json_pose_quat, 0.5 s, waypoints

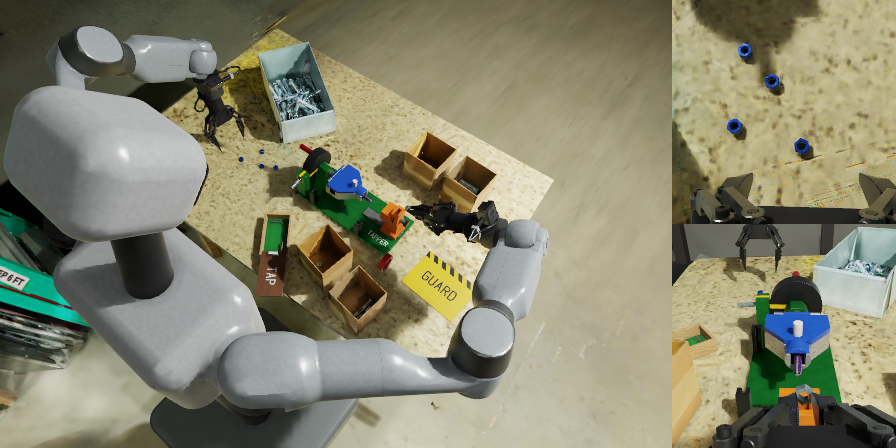R 581 -154 158, -1 89 -46, 100 1 1, 14. L 492 453 62, -4 -27 -96, -99 13 0, 88. Camera -47 -406 1143, 41 33 -85, 63 -77 0
{"right": {"position": [0.581, -0.154, 0.158], "rotation": [0.367, -0.598, -0.610, -0.368], "gripper": 0.014}, "left": {"position": [0.492, 0.453, 0.062], "rotation": [0.104, 0.652, -0.745, 0.090], "gripper": 0.088}}

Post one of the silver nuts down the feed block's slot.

{"right": {"position": [0.581, -0.129, 0.129], "rotation": [0.444, -0.546, -0.569, -0.426], "gripper": 0.000}, "left": {"rotation": [0.103, 0.653, -0.745, 0.090], "gripper": 0.089}}
